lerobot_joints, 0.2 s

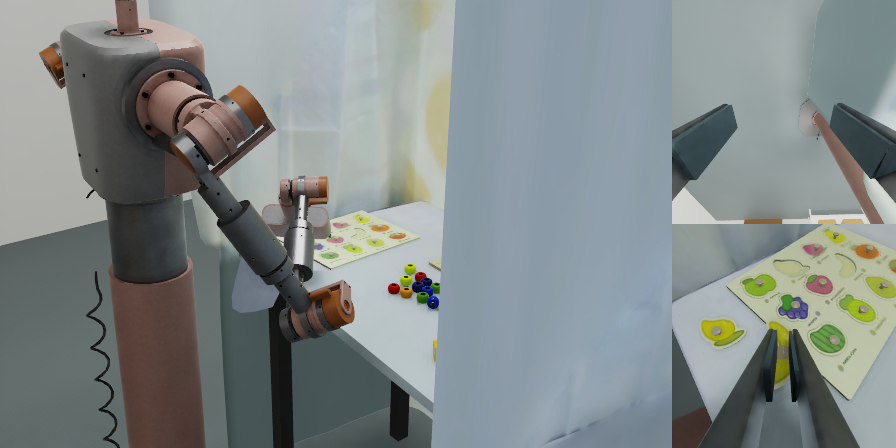R joints 120 -79 -137 -107 29 72 6, 373 -7 51, 45 55 -70, 77 -64 -1, 9. L joints -114 -86 102 -109 -12 133 -20, 446 414 90, -3 0 -100, 3 -100 0, 78. Camera -524 -1581 860, 49 78 -39, 85 -53 0
{"right_j1.pos": 120.4, "right_j2.pos": -78.6, "right_j3.pos": -136.9, "right_j4.pos": -106.5, "right_j5.pos": 28.5, "right_j6.pos": 71.8, "right_j7.pos": 6.1, "right_grip.pos": 11, "left_j1.pos": -113.7, "left_j2.pos": -85.8, "left_j3.pos": 102.3, "left_j4.pos": -109.1, "left_j5.pos": -12.2, "left_j6.pos": 132.5, "left_j7.pos": -19.6, "left_grip.pos": 100}

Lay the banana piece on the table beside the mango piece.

{"right_j1.pos": 118.1, "right_j2.pos": -77.7, "right_j3.pos": -137.5, "right_j4.pos": -109.2, "right_j5.pos": 26.9, "right_j6.pos": 72.3, "right_j7.pos": 7.1, "right_grip.pos": 2, "left_j1.pos": -113.7, "left_j2.pos": -85.8, "left_j3.pos": 102.3, "left_j4.pos": -109.1, "left_j5.pos": -12.2, "left_j6.pos": 132.5, "left_j7.pos": -19.6, "left_grip.pos": 100}
